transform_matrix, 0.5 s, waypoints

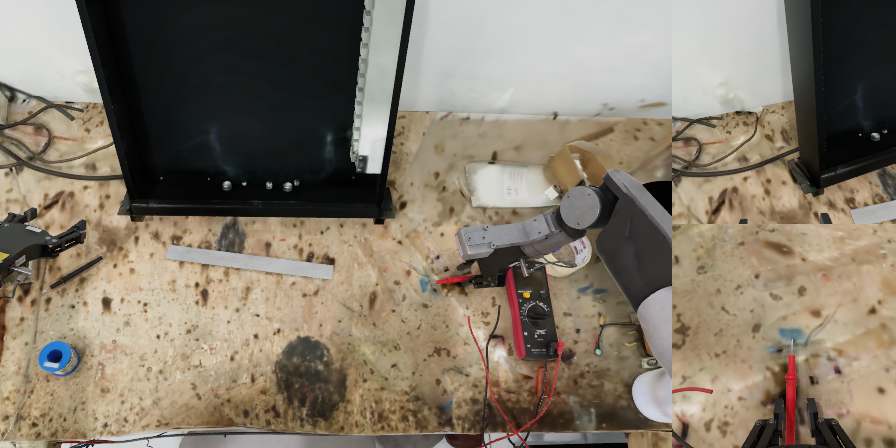R 429 -330 26, -6 41 -91, 99 14 0, 21. L 463 328 150, 77 -23 -60, -29 -96 0, 69. Camera 137 -17 860, 42 -9 -90, -3 -100 9
right matrix: -0.130 0.990 -0.060 0.429 0.902 0.143 0.407 -0.330 0.411 -0.001 -0.911 0.026; gripper: 0.021
left matrix: 0.577 -0.286 0.765 0.463 -0.171 -0.958 -0.229 0.328 0.799 0.002 -0.601 0.150; gripper: 0.069

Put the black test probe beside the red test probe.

right matrix: -0.125 0.991 -0.055 0.444 0.902 0.136 0.409 -0.378 0.413 0.002 -0.911 0.115; gripper: 0.034
left matrix: 0.477 -0.686 0.550 0.439 -0.460 -0.728 -0.509 0.341 0.749 -0.010 -0.662 0.081; gripper: 0.036
